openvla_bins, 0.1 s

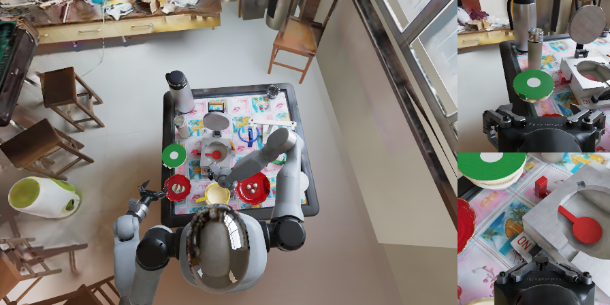R -111 116 1362, -33 -5 94, 74 -63 23, 0. L -367 155 1164, 19 -54 82, 97 20 -9, 102. Camera 1361, 0 -34 -94

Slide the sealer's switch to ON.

135 129 121 128 128 128 0 128 128 128 128 128 128 255
